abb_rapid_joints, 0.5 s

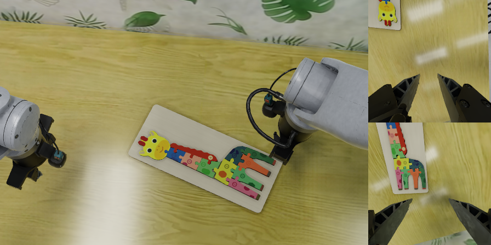R joints 20 -70 -60 -85 88 38 25, 434 -148 100, -1 1 -100, 92 -39 -1, 77. L joints -13 -13 35 -108 -3 17 -66, 327 337 122, 0 0 -100, -97 23 0, 37. Camera 100 27 1084, 34 4 -94, 11 -99 0
T_ROB_R: MoveAbsJ [20.2,-69.9,-59.8,-84.8,88.4,37.8,25.0], vmax, fine, tool0;
T_ROB_R: g_MoveTo 76.9;
T_ROB_L: MoveAbsJ [-12.5,-13.4,35.3,-108.4,-2.9,16.7,-66.0], vmax, fine, tool0;
T_ROB_L: g_MoveTo 37.1;

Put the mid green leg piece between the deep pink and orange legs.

T_ROB_R: MoveAbsJ [20.4,-71.3,-63.3,-71.8,81.8,33.7,39.3], vmax, fine, tool0;
T_ROB_R: g_MoveTo 78.3;
T_ROB_L: g_MoveTo 36.7;
